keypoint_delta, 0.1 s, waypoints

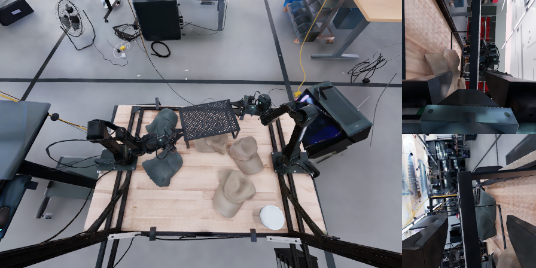R 185 802 568, -95 11 29, 9 99 -7, 51. L -109 802 392, 84 12 52, 10 -99 5, 51. Camera 927, 0 90 43, 100 0 0

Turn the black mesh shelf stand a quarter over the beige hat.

R492499498501504501500495501 L509499502499504500500496500
